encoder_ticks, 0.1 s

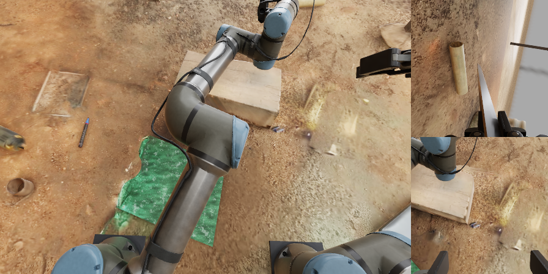R joints -72 -55 -110 -79 83 14, 378 -329 500, 48 1 -88, 3 -100 0, 88. L joints -116 -167 -22 -10 92 -102, 927 -304 281, 88 -35 -32, 36 6 93, 16. Camera 82 -8 834, 42 3 -91, 3 -100 -2
1229,1427,795,1154,2993,2210,88,733,148,1794,1935,3094,884,16

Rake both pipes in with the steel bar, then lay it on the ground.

1229,1427,795,1154,2993,2210,88,731,144,1798,1934,3098,883,0
